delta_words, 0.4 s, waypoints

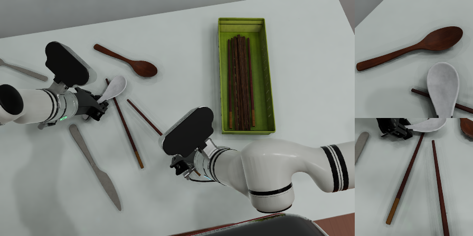R 6 751 228, -34 87 36, 73 0 68, 6. L -179 766 354, 28 86 43, 73 10 -68, 17. Camera 781, 0 92 38, 100 0 0

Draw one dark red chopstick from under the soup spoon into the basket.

R right 26 up 55 away 15 cw 6 close 6 L right 0 tipaway 0 close 3
